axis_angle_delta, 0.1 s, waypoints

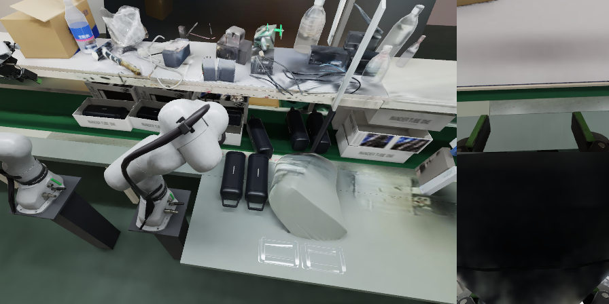R 496 -542 154, 60 -46 -65, 72 -3 69, 90. L 351 358 403, 50 1 -87, 0 -100 -1, 91. Camera -441 -712 1004, 62 8 -78, 13 -99 0

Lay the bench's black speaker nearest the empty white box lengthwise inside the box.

right position: 1.2 -0.2 -2.3; rotation: -0.14 0.99 0.03 5.8; gripper: 5.0
left position: 0.0 0.0 0.0
